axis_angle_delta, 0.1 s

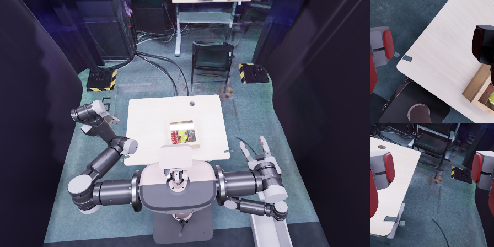R 289 -457 325, 93 1 -36, 10 -97 23, 106. L 430 410 337, 32 -1 -95, 61 -77 21, 106. Camera -159 -17 1466, 47 -3 -88, -7 -100 0

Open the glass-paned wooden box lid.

left position: 0.3 0.0 0.0
